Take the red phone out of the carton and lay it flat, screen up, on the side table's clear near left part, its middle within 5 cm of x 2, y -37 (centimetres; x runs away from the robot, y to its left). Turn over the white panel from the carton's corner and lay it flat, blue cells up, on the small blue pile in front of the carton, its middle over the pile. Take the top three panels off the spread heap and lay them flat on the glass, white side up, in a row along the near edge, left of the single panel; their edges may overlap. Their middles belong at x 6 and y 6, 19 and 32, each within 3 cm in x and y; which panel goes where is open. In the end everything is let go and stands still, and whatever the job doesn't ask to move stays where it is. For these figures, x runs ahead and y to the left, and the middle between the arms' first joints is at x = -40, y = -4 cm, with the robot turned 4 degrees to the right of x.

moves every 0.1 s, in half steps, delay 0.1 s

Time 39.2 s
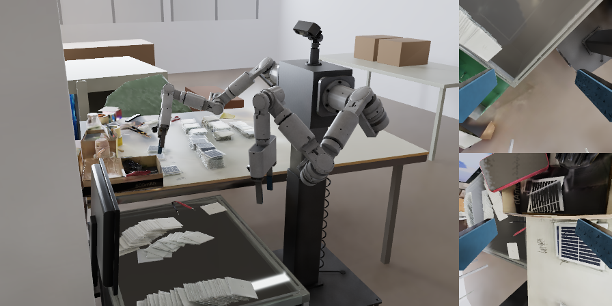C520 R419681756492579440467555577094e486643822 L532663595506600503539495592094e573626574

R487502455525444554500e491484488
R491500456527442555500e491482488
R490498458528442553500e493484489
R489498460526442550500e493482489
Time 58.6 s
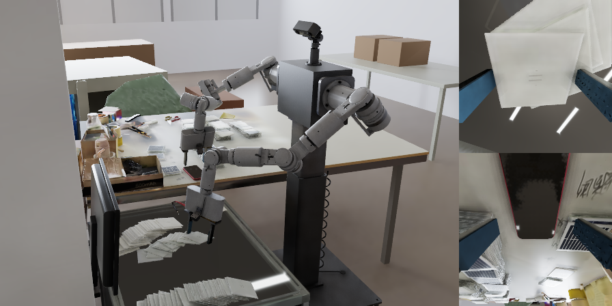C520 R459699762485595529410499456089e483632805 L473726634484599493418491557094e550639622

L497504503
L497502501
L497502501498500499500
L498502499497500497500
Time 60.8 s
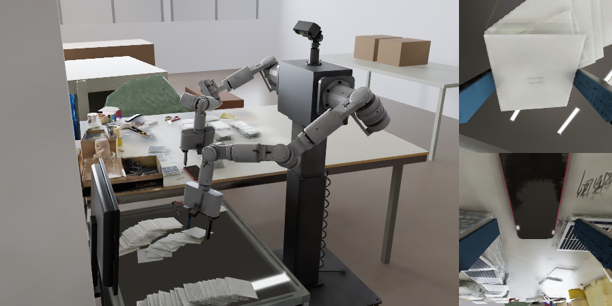C520 R459699762485595529410499456089e483632805 L471722636485599492419492558089e549636624

L504494499
hold
hold
hold
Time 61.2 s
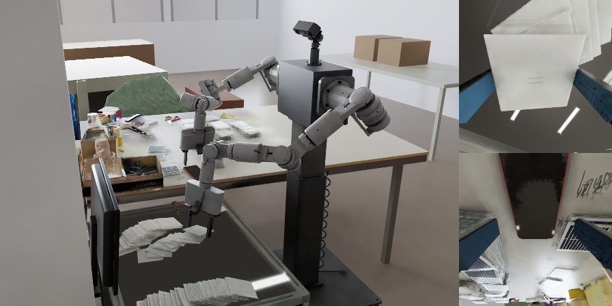C520 R459699762485595529410499456089e483632805 L472721636485599492419492558089e550637623

hold
L512504515501508496500e503504503
L543514552502532490500e510520508
L578522590504554482500e519538513
L600522605506564479500e524544517
L595516595507560481500e524540517
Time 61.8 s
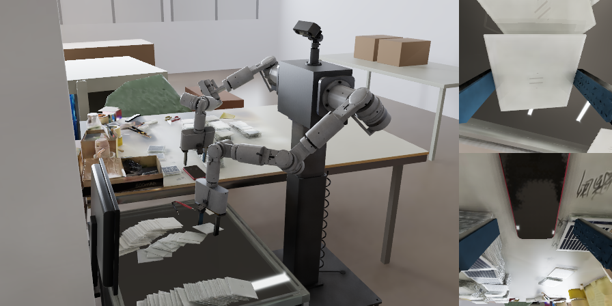C520 R459699762485595529410499456089e483632805 L484724648492600496438498578089e552642624

L567510561504540489500e517528511
L527504525501516496500e508512503
L505502504
hold
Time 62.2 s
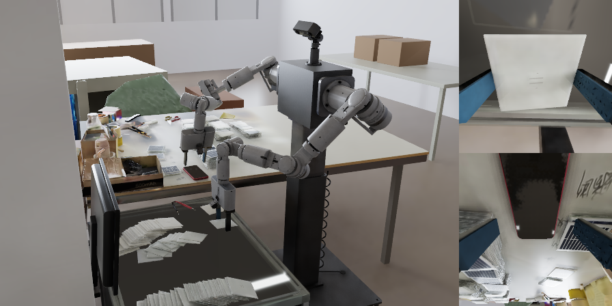C520 R459699762485595529410499456089e483632805 L496727660500600500459500591089e555647627

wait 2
L500502500
hold
L500504500
L500506500
L500506500e506510513
L500506500e506510513
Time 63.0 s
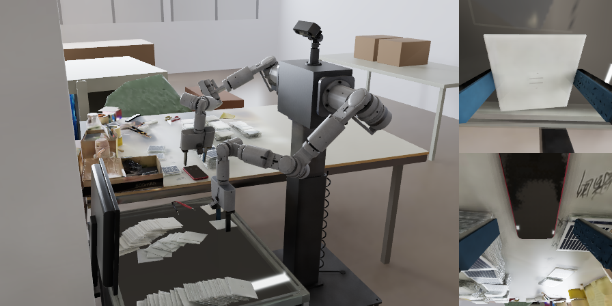C520 R459699762485595529410499456089e483632805 L495727659499600500459500591089e555648627

L503506503
hold
hold
hold
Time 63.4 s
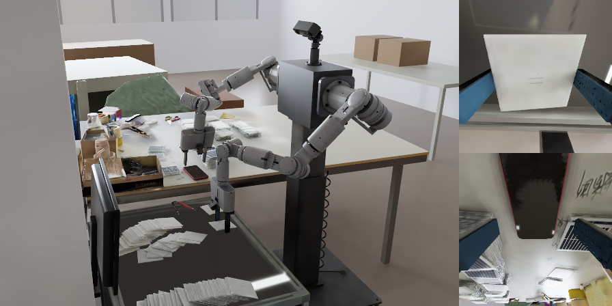C520 R459699762485595529410499456089e483632805 L495728659499600500458500591089e556649628

hold
hold
L500500500500500500514
L500500500500500500506
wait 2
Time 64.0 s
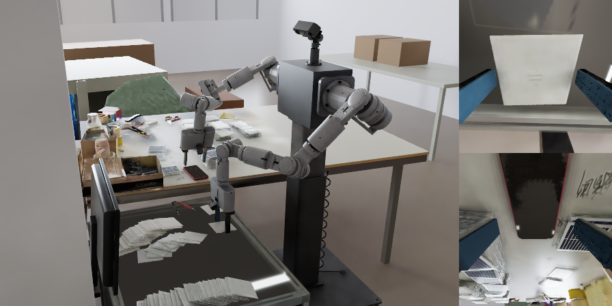C520 R459699762485595529410499456089e483632805 L495728659499600500458500591094e556649628

hold
hold
L500488500
L500478500
L496474499
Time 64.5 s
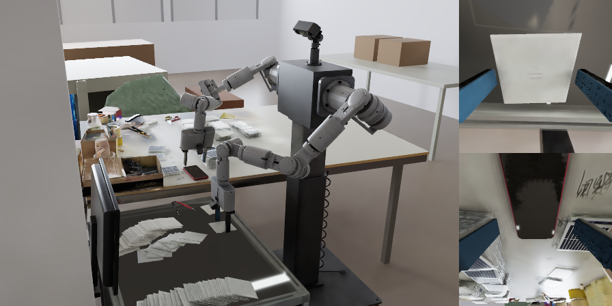C520 R459699762485595529410499456089e483632805 L496727659499600500459500591094e556648628

L494474498
L495486496
hold
hold
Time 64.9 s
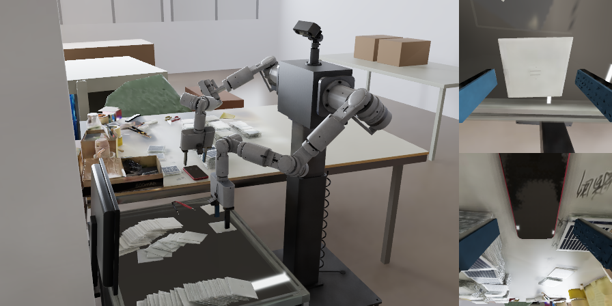C520 R459699762485595529410499456089e483632805 L495723659499600500459500591094e555647627

hold
L494500498499502502500e497498501
L479502492498510506500e495494502
L462504482495520509500e492490504
L444506473493526512500e490486503
L431504466490532516500e490486503
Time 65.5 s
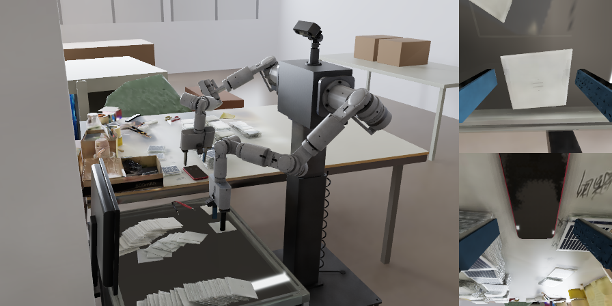C520 R459699762485595529410499456089e483632805 L490724656495600498469501595094e554646627

L425502460487538517500e490484503
L426498458485540518500e489484502
L429496457483540517500e491484501
L435496457483538513500e490484505
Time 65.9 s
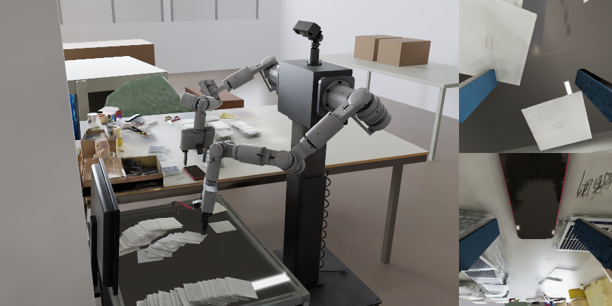C520 R459699762485595529410499456089e483632805 L474724648481598492497508600094e552643628

L445494463483532511500e490484505
L458492474486524508500e493488502
L476496483492514504500e495492502
L489498494e500498500
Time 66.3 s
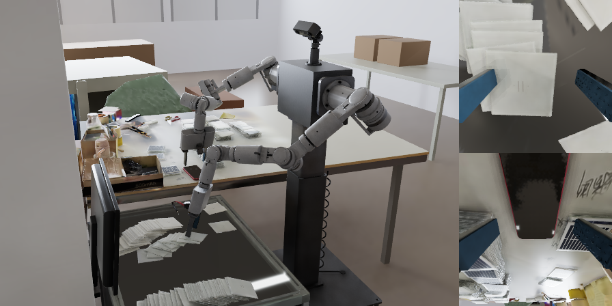C520 R459699762485595529410499456089e483632805 L464723640472595486517519597094e550640629

hold
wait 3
L499500497
L499500497
L497500497
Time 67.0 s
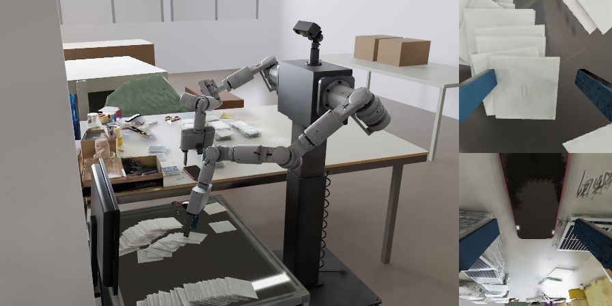C520 R459699762485595529410499456089e483632805 L463723640472595486519520596094e550639629

L496500494
L497500497499502502500
L497502497
L498502495
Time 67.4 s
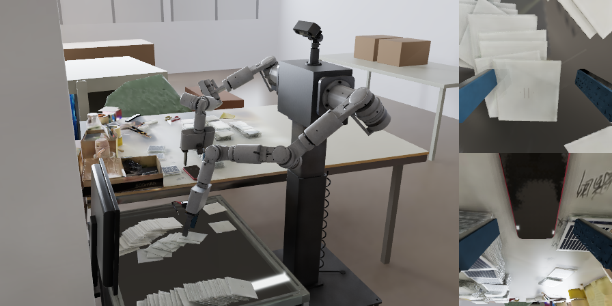C520 R459699762485595529410499456089e483632805 L462722640470594486519520596094e550639629

L498500495
L498500495
L498502495
L497502497
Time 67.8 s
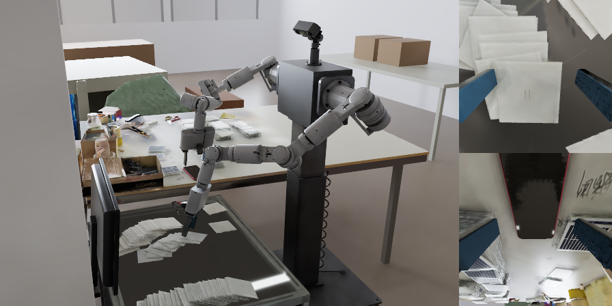C520 R459699762485595529410499456089e483632805 L462723639470594486520520596094e549639629

hold
hold
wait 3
L499502497
L498504493
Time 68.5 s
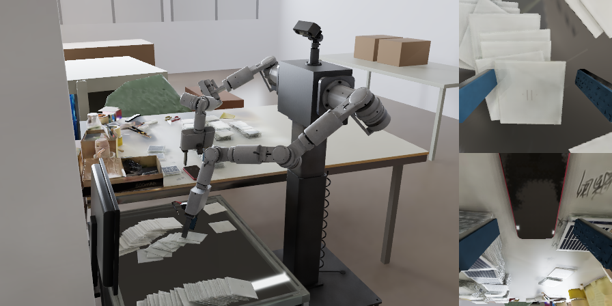C520 R459699762485595529410499456089e483632805 L461724638470594486519520596094e549639629

L498504493
L498504495
L499504496
L499504496
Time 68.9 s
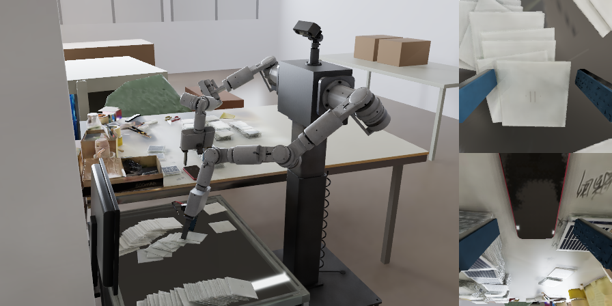C520 R459699762485595529410499456089e483632805 L461724637470594486519521596094e549638629

L499502496
L499502497
L499504496503500499500
L499502496
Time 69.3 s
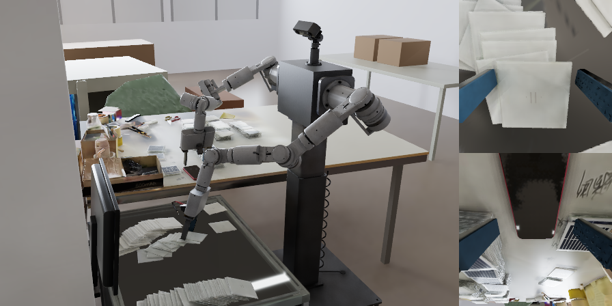C520 R459699762485595529410499456089e483632805 L461725637471595486520520596094e549638629

L498502495
L499502496
L499502496
hold
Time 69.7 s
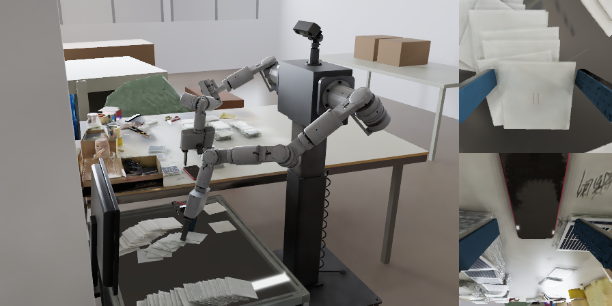C520 R459699762485595529410499456089e483632805 L461725636471595487520519596094e549638628

L499502497504500499500
L499502497507500498500
hold
hold
hold
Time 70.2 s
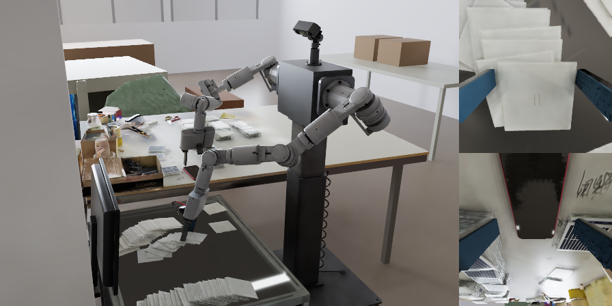C520 R459699762485595529410499456089e483632805 L461725635472595490520516597094e549637628

hold
L500502500500500500495
L500502500500500500495
L500500500500500500493
L500500500500500500493
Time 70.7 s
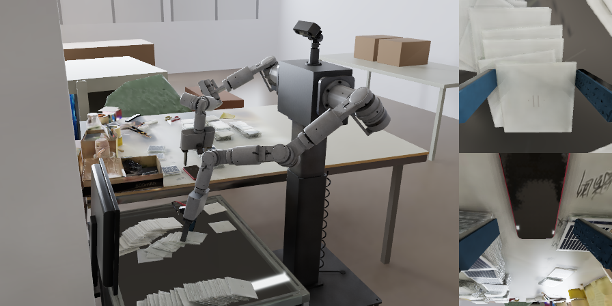C520 R459699762485595529410499456089e483632805 L461726635472595490520516597090e549637628

L500500500500500500493
L500500500500500500495
L500500500500500500495
L500492500500500500507
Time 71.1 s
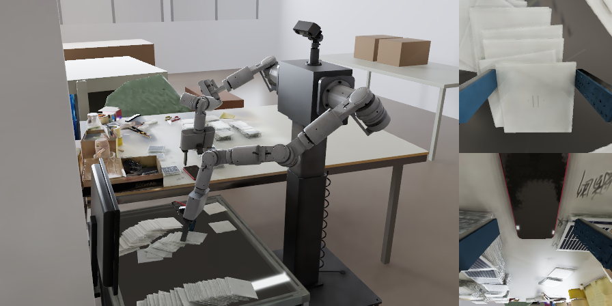C520 R459699762485595529410499456089e483632805 L461726635472595490520516597089e549637627

L502484501
L504478501
L508476501
L508474503
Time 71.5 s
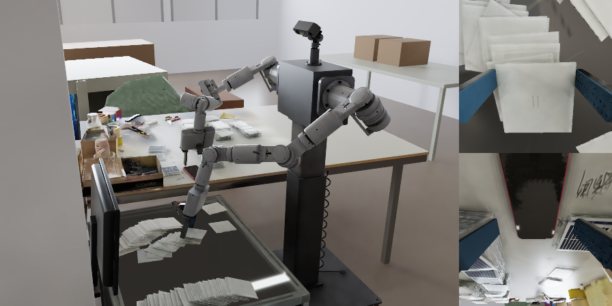C520 R459699762485595529410499456089e483632805 L460721636471595490520516597089e549637626

L506478502
L502490501
hold
hold
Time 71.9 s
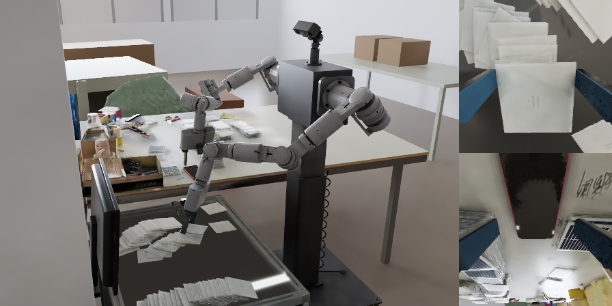C520 R459699762485595529410499456089e483632805 L461718636471595490520516597089e550638624

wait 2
L505502498502498501500e505508493
L517506494504490501500e513518481
L535514485506480500500e524528468
L552520481509472499500e534538459
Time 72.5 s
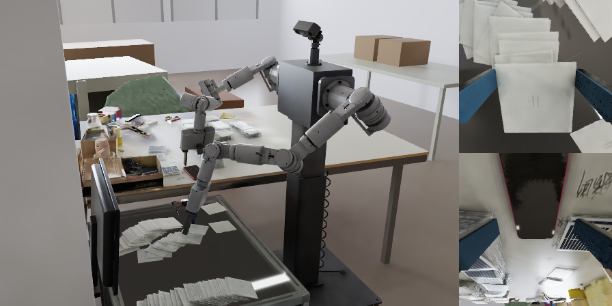C520 R459699762485595529410499456089e483632805 L463718635470595491514514598089e552641621

L568522476510466497500e544544450
L583522477511464498500e552546445
L596522478511464498500e560546441
L601520480510466495500e561540444
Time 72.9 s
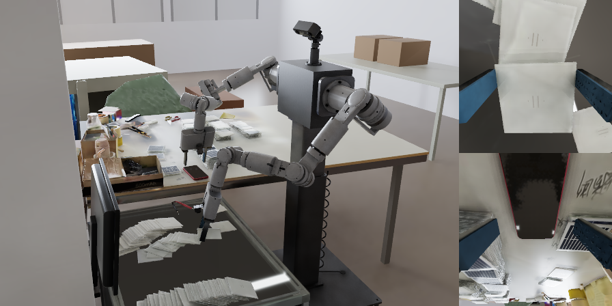C520 R459699762485595529410499456089e483632805 L478722631474596492488505599089e561649611

L597516485508468495500e556532452
L590512488507474494500e551526459
L572508490504480495500e541518468
L543504492503488499500e526510482
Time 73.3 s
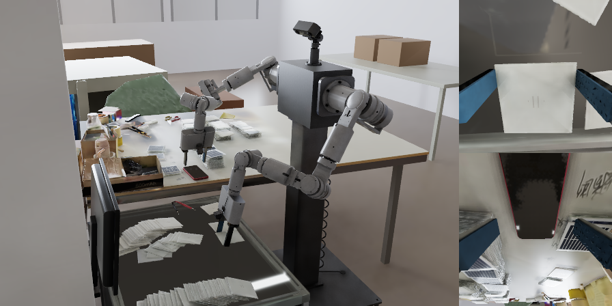C520 R459699762485595529410499456089e483632805 L498725628479597492466500594089e572656601

L516502497e512504491
hold
hold
hold
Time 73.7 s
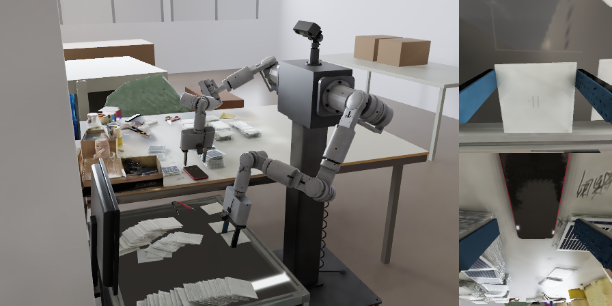C520 R459699762485595529410499456089e483632805 L502725628480598493463499593089e575657599

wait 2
L500504500
L500506500e507518522
L500504500e509522527
L501506503
L502504501
L500504500
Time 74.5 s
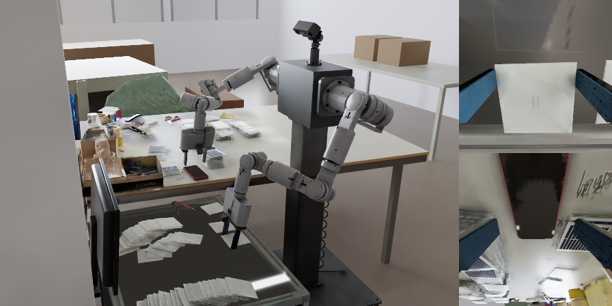C520 R459699762485595529410499456089e483632805 L502727627480598492463500593089e577660602

Le503510516
Le503510516
hold
hold
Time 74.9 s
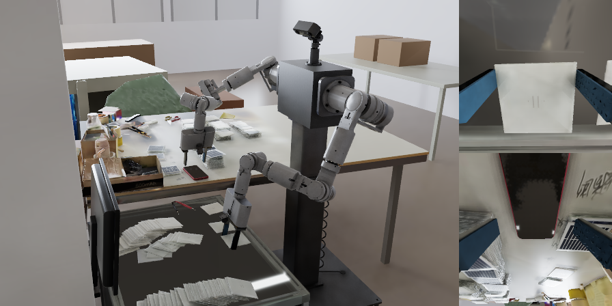C520 R459699762485595529410499456089e483632805 L502727627480598492463500593089e577661603

hold
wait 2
L500500500500500500514
L500500500500500500506
hold
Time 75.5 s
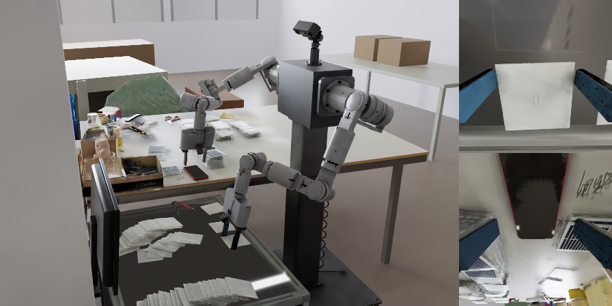C520 R459699762485595529410499456089e483632805 L502727627480598492463500593092e577661603

hold
hold
hold
L500490500
L500478500
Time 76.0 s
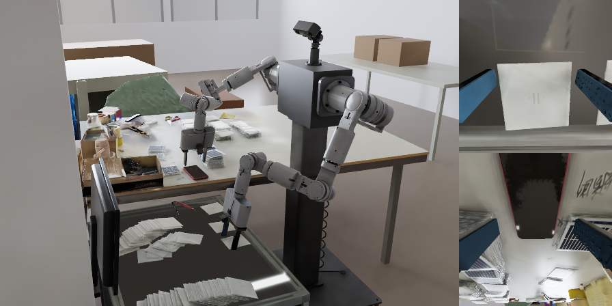C520 R459699762485595529410499456089e483632805 L502727627480598492463500593094e577661603

L498474499
L494474498
L496484499e494500511
L498496499e498504510
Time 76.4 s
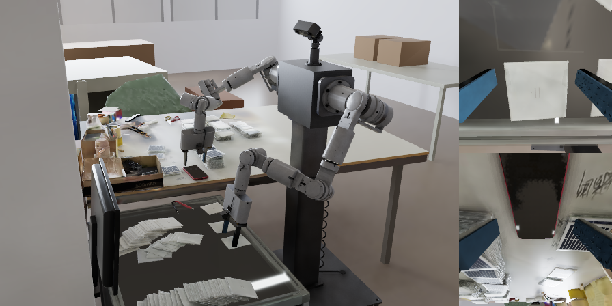C520 R459699762485595529410499456089e483632805 L502722626480598492463500593094e576660603

hold
hold
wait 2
L496500501501502498500e493496502
L483504505499508497500e481488506
